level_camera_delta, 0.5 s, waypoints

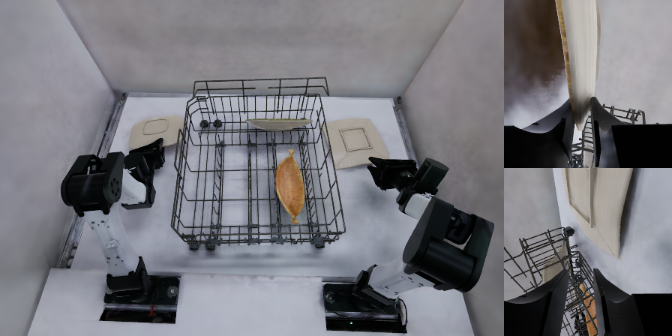R 379 770 462, -10 48 87, 3 88 -48, 27. L -338 816 577, -15 25 96, -5 -97 24, 16. Camera 873, -1 86 50, 100 1 0

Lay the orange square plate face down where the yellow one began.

R500500500500500500501 L502533488484500499484
